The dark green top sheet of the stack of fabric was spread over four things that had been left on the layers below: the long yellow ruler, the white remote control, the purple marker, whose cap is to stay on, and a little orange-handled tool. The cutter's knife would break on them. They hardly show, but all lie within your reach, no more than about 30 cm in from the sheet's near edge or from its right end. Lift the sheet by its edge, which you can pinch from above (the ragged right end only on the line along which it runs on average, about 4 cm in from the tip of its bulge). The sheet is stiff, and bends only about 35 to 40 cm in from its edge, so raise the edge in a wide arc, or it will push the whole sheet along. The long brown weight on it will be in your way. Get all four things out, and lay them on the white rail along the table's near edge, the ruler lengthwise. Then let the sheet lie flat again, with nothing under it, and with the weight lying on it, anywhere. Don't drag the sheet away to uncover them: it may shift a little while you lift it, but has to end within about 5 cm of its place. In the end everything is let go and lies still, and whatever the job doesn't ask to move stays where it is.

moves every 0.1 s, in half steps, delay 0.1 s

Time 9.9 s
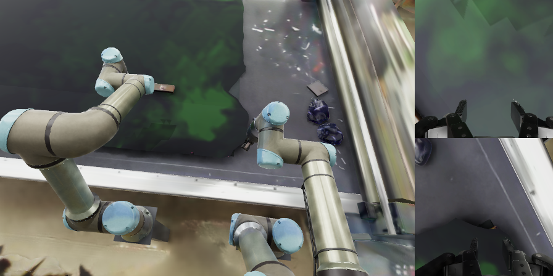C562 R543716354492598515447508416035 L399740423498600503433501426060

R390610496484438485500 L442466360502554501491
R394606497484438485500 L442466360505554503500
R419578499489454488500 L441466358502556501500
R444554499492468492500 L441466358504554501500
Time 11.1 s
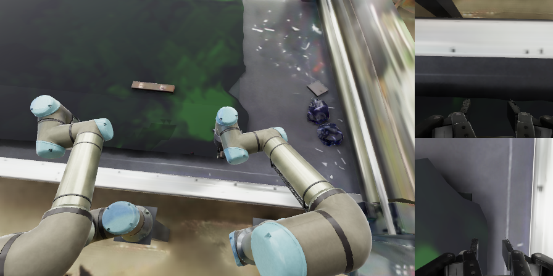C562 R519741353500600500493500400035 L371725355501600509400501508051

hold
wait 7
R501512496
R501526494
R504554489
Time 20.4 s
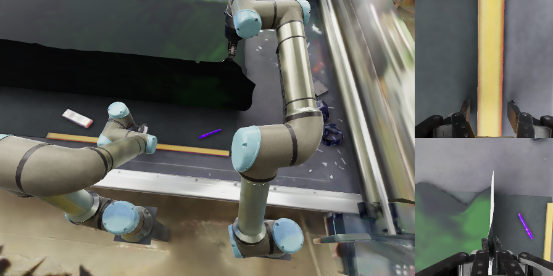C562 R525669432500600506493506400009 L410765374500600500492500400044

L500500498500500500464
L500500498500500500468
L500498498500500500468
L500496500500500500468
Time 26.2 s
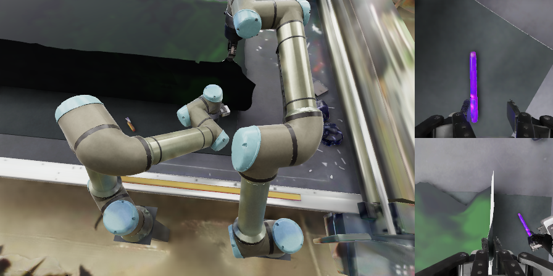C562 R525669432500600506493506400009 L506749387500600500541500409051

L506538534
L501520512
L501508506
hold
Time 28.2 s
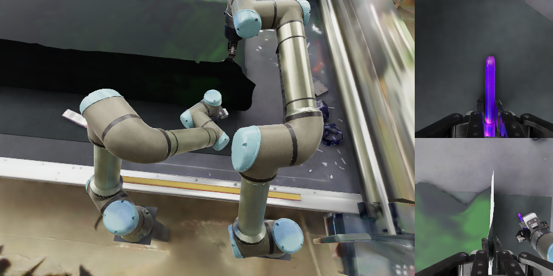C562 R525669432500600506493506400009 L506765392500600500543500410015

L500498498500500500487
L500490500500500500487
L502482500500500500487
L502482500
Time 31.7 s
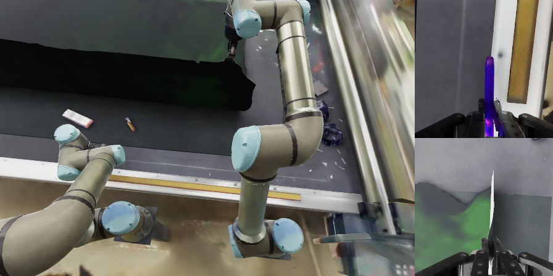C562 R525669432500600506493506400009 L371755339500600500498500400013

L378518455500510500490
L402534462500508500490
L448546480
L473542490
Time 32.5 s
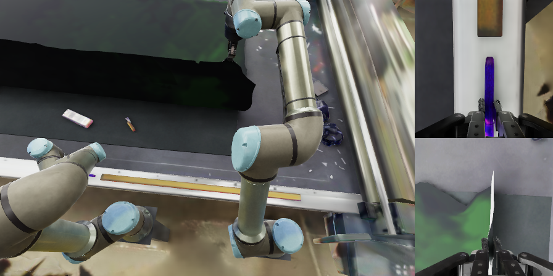C562 R525669432500600506493506400009 L348764330500600500491500400013

L502500500500500500524
L500500500500500500524
L500500500500500500524
L500500500500500500513
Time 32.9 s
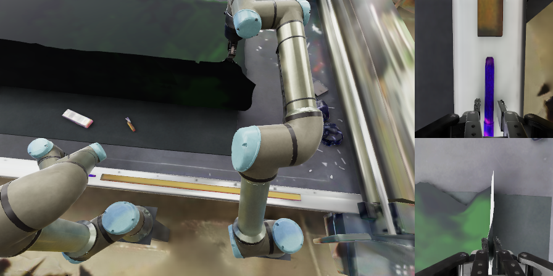C562 R525669432500600506493506400009 L348765330500600500491500400030

hold
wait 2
L500484500
L500470500
L508444515500504500500
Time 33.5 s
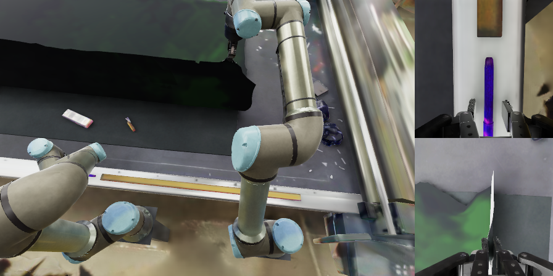C562 R525669432500600506493506400009 L348763330500600500491500400037

L517430527500510500500
L545436567500526500504
L564456596500538500500
L585476624500550500508
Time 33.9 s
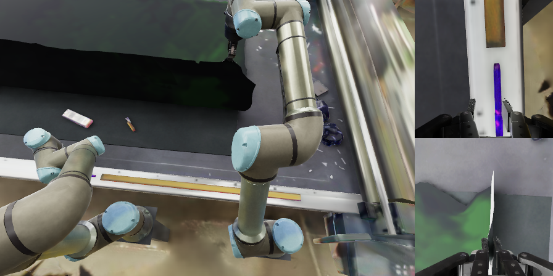C562 R525669432500600506493506400009 L353753337500600500482500402039

L587482629500552500505
L592486634500554500508
L592488634500554500500
L594486634500554500506
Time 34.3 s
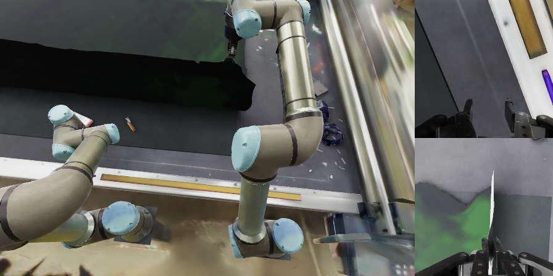C562 R525669432500600506493506400009 L368749361500600500451500413047

L592486634498554500500
L589490633498552500500
L589494629500550500500
L575520605500538500500
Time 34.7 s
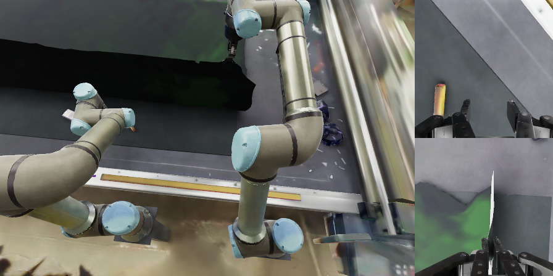C562 R525669432500600506493506400009 L385747385500600500425500434051

L562540586500526500500
L537552553498512500500
L522542534
L507524513
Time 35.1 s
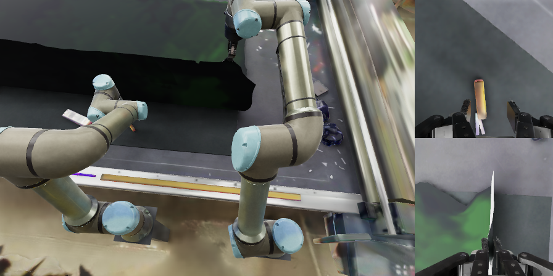C562 R525669432500600506493506400009 L395753399500600500416500446051

L503510505
hold
hold
L501506504500494500500
L501512506500490500500
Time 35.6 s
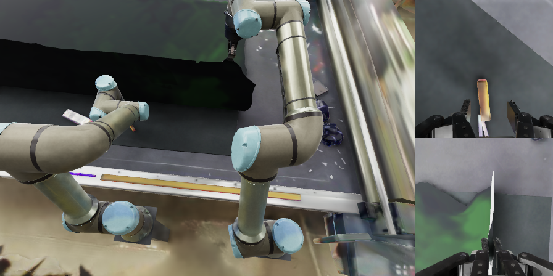C562 R525669432500600506493506400009 L395755400500600500416500446051

L504524507500486500500
L504534509500484500500
L503540505500490500500
L502540501
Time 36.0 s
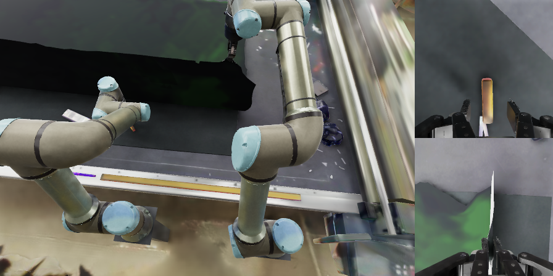C562 R525669432500600506493506400009 L396759402500600500421500439051

L501530498
L500522498
L500510498500500500460
L500504498500500500460
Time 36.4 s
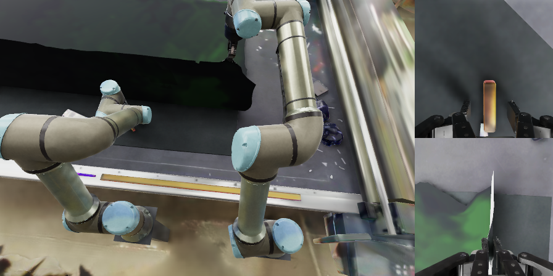C562 R525669432500600506493506400009 L396764402500600500421500438050

L500500498500500500460
L500500498500500500467
L500500498500500500483
L500498498500500500485
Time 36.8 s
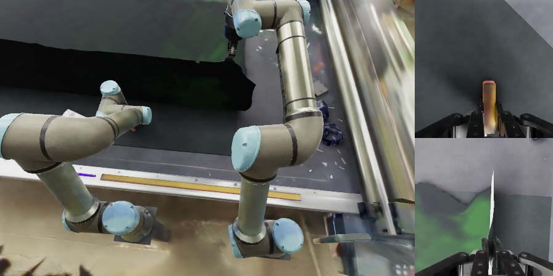C562 R525669432500600506493506400009 L396765402500600500421500438016

L500490500500500500485
L500482500500500500485
L500484500
L500490502
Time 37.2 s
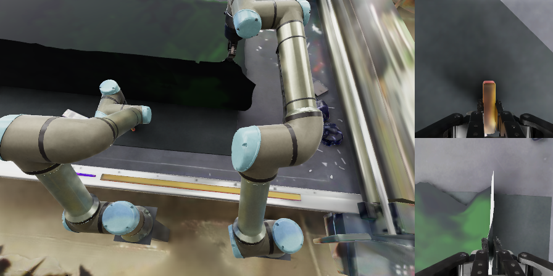C562 R525669432500600506493506400009 L396763401500600500421500438016

hold
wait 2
L496486499
L490474494
L470456476500494500490
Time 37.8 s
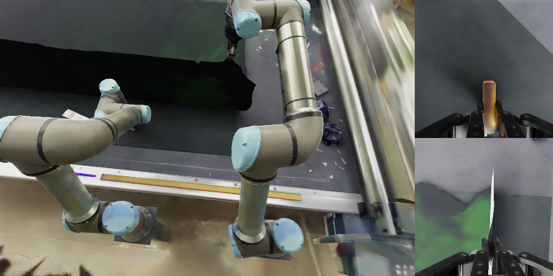C562 R525669432500600506493506400009 L396761401500600500421500438016

L451448460500490500490
L416462432500478500490
L395484412500470500490
L376502396500462500490
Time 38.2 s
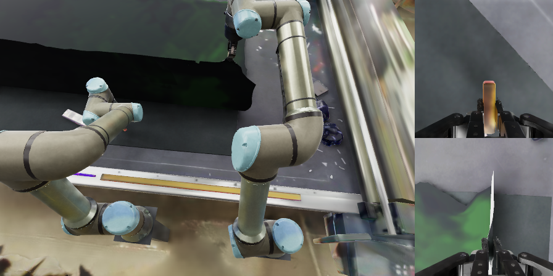C562 R525669432500600506493506400009 L386754393500600500427500432016

L374502396500462500490
L374504396500462500490
L372504397500462500490
L374504394500462500490
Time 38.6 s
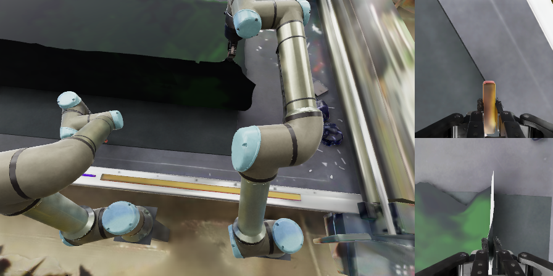C562 R525669432500600506493506400009 L363754374500600500445500417016

L374504394500462500490
L374504394500462500490
L374504396500462500490
L372504397500462500490
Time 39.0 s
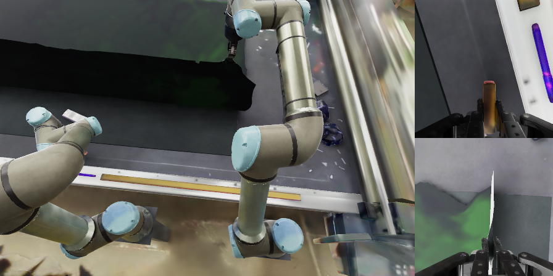C562 R525669432500600506493506400009 L340754355500600500466500406016

L374504396500462500490
L389518407500470500490
L405532422500476498490
L444546454500488500490
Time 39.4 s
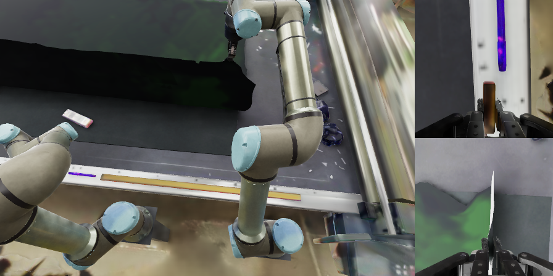C562 R525669432500600506493506400009 L319756338500600500487500401016

L470548476500494500490
L497538495
L497524497
L502510500
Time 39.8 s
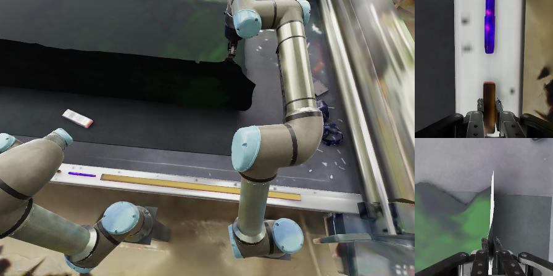C562 R525669432500600506493506400009 L313763333499600500491500400016

L500506500
L502502500500500500524
L502502500500500498524
L502502500500500498524
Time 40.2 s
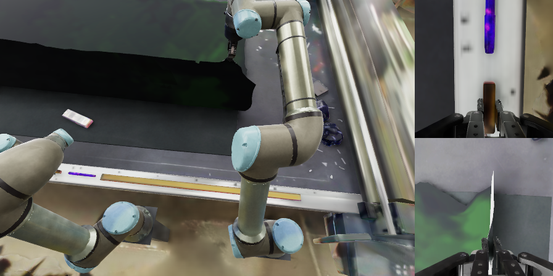C562 R525669432500600506493506400009 L313764333500600500491500400021

L500502500500500500513
hold
hold
hold
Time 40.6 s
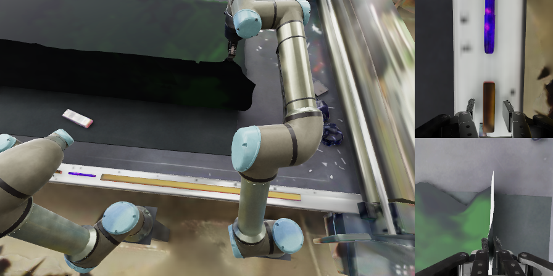C562 R525669432500600506493506400009 L313764333499600500491500400039

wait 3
L500486500
L500474500
L501448512
L500432527500504500500
L504436569500510500512
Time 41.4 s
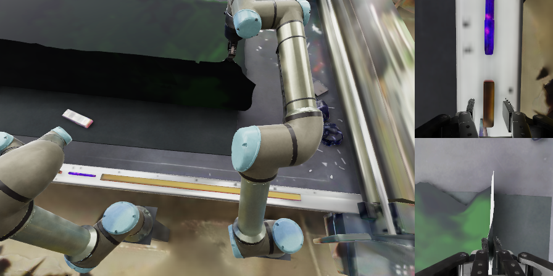C562 R525669432500600506493506400009 L313759334500600500491500400039

L508454601500516500512
L512476635500518500522
L512482643500520500511
L512486651500520500521
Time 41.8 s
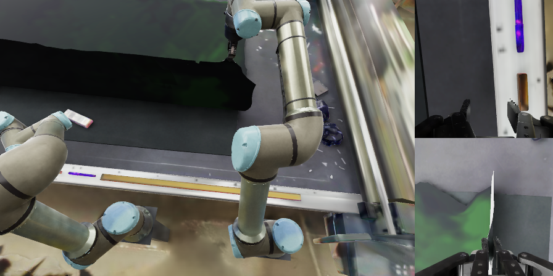C562 R525669432500600506493506400009 L315751353500600500482500402057

L511486650500522500511
L511488650500520500515
L511488650500522500505
L512492645500520500500
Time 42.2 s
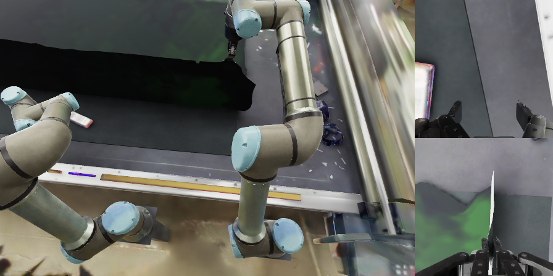C562 R525669432500600506493506400009 L317748380500600500469500405075

L511498641500520500500
L511524615500514498500
L507544591500508498500
L504550550
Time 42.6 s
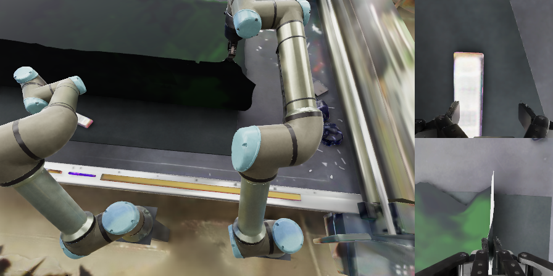C562 R525669432500600506493506400009 L318749404500600500459500409078

L502538533
L500520510
L501508506
hold
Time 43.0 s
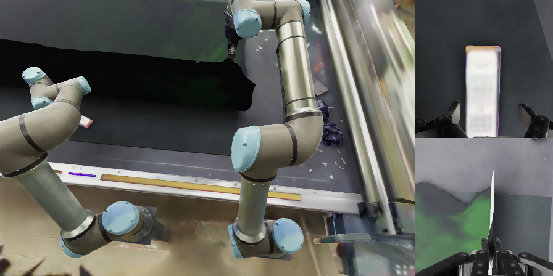C562 R525669432500600506493506400009 L319756409500600500459500409078

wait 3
L496500509
L492502518
L492518518500502500500
L496534511
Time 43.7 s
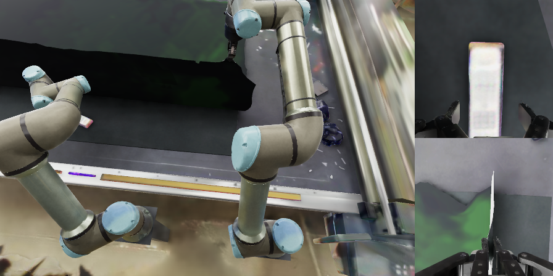C562 R525669432500600506493506400009 L318756411500600500459500409078

L499546502
L502548500
L501540498
L501530498
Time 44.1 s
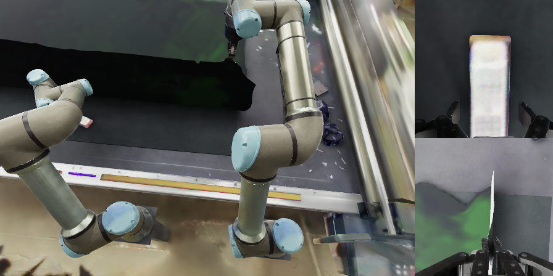C562 R525669432500600506493506400009 L318763413500600500458500409078

L501514498500500500460
L501506498500500500460
L501498498500500500460
L500494498500500500460
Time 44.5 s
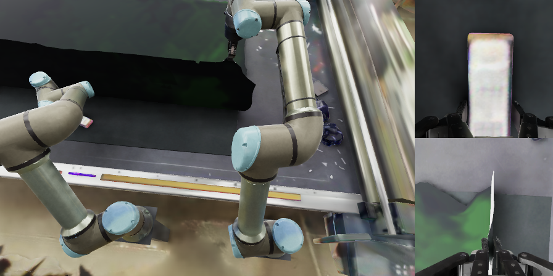C562 R525669432500600506493506400009 L318765412500600500458500409056

L500488498500500500460
L500486500498500500460
L500482500500500500460
L500480500
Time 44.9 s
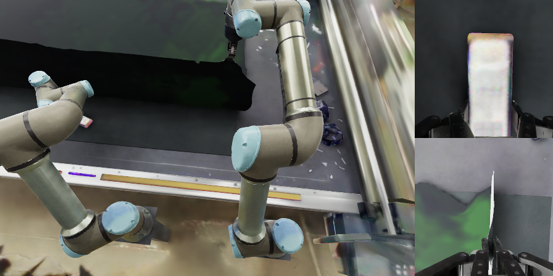C562 R525669432500600506493506400009 L318764412500600500458500409056

L500486500
L500492498
hold
hold
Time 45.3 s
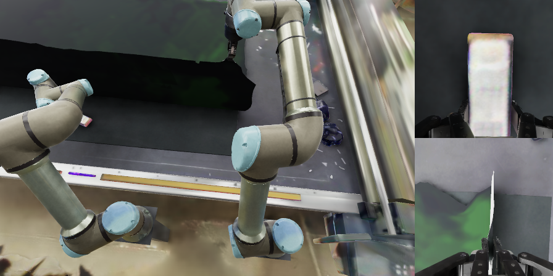C562 R525669432500600506493506400009 L318762412500600500458500409056

hold
L497486495
L493476489
R501502485 L480458468500498500490
R499504471 L465450449500496500490
R496512433 L441462409500490500490
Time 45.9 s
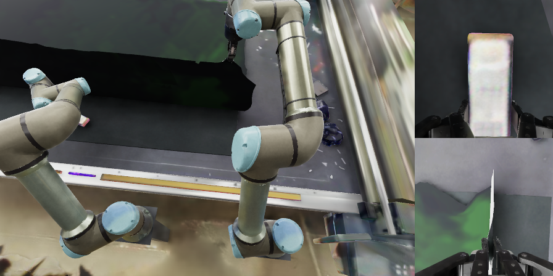C562 R525669431500600506493506400009 L316757409500600500459500409056

R494518407 L425484386500484500490
R490536373 L414502366500480500490
R490546363498500499491 L413502369500480500490
R490562356 L413504367500482500490
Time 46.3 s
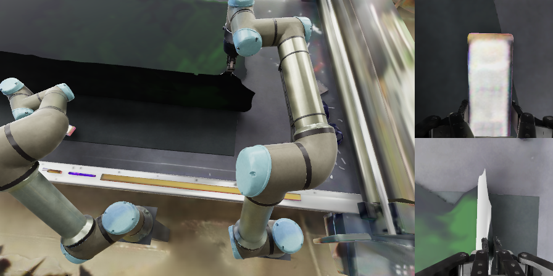C562 R524674413500600506493506400009 L302754389500600500468500405056

R489570361 L413502367500482500490
R491588368498500500491 L413504367500482500490
R492594372 L412504365500480500490
R492608383 L412504365500480500490
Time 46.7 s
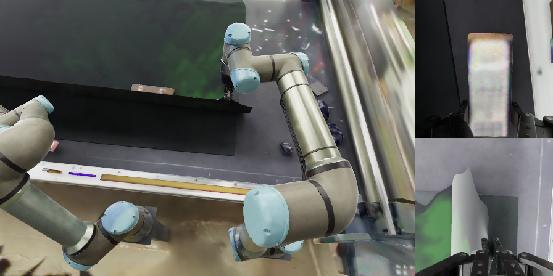C562 R522686389500600505493505400009 L286755365500600500479500402056

R492616389496500499491 L414506366500480500490
R493626401 L425520386500484500490
R494628407 L438536404500488500490
R497638418498500500491 L464548445
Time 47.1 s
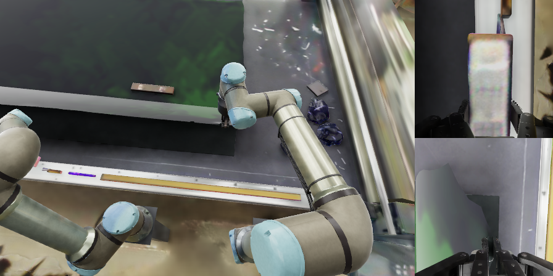C562 R520707369500600503493503400009 L272756342500600500490500400056

R497642427 L480548470
R498646439496502501491 L497536495
R496648448 L499524496
R497654460496500501491 L502512500
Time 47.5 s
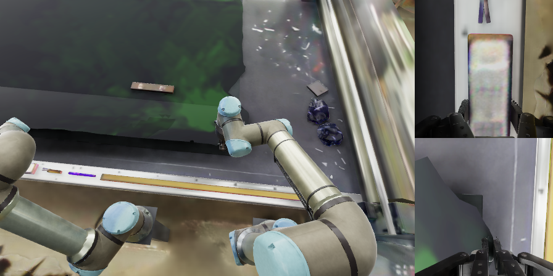C562 R520732357500600502493502400009 L268763337500600500492500400056

R498658467 L502508500
R499628480496500501491 L502504500500500500523
R501598485 L502502500500500500523
R501554494 L502502500500500500523
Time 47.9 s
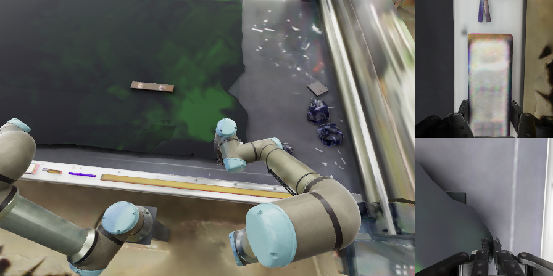C562 R519757351500600501493501400009 L268764337500600500492500400059

R501536496 L500502500500500500516
R501516496498500499531
R501508496498500499531
R501504496498500499531
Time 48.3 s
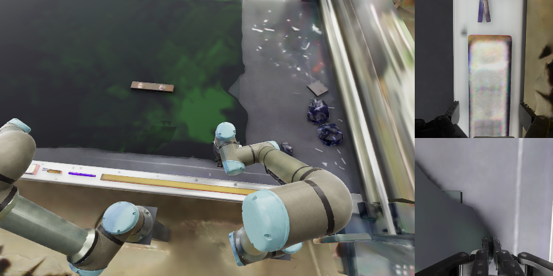C562 R519763351500600501493501400015 L268764337500600500492500400078

R502502500500500500519
R502502500500500500505
hold
hold
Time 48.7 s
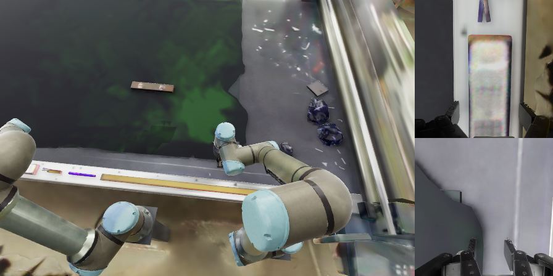C562 R519763351500600501493501400039 L268764337500600500492500400078

hold
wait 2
R500488500 L500488500
R500476500 L500476500
R509444502 L509442502
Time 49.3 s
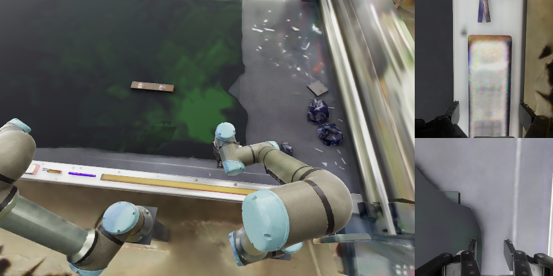C562 R519762351500600500493500400039 L268764337500600500492500400078

R515422505 L514414505
R547402505502500500523 L542396513
R571402506500500500523 L563396516
R600402507500500500540 L595398520500500500509
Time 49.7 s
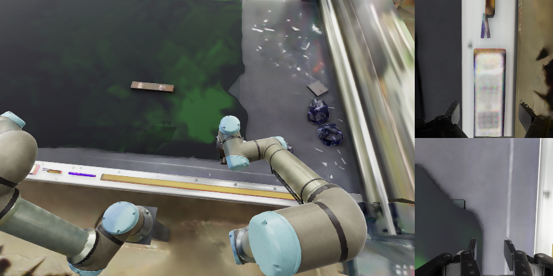C562 R524749351500600500493500400046 L273750338500600500492500400078

R607402509500500500533 L606400522500500500509
R607408507502500501525 L608406523500500500508
R600412507502500500517 L602410523
R573436505 L574432517
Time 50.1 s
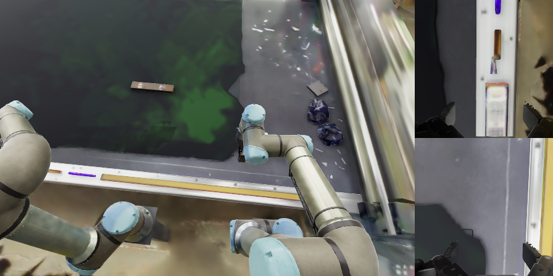C562 R543732351500600499493499400085 L291733342500600500492500400088

R550452504 L552452512
R521478503 L522478505
R509488502 L511490502
hold
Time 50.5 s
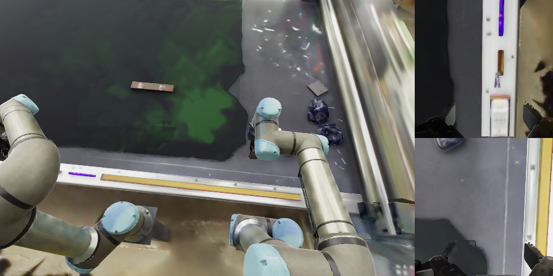C562 R552725352500600500493500400087 L300725344500600500492500400088

hold
hold
hold
hold
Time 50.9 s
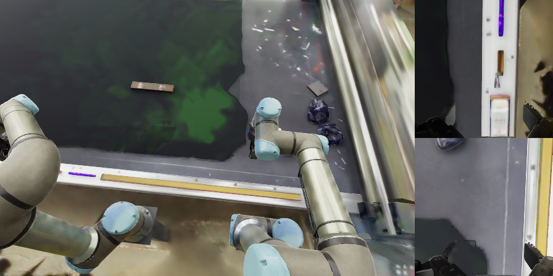C562 R552725352500600500493500400087 L300725344500600500492500400088

hold
hold
hold
hold
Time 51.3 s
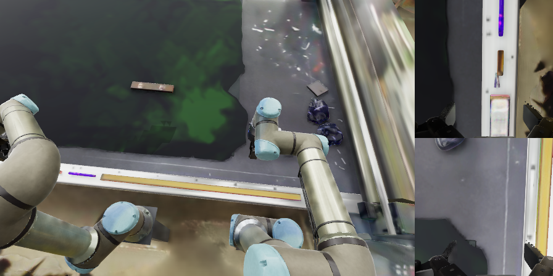C562 R552725352500600500493500400087 L300725344500600500492500400088

hold
hold
hold
hold
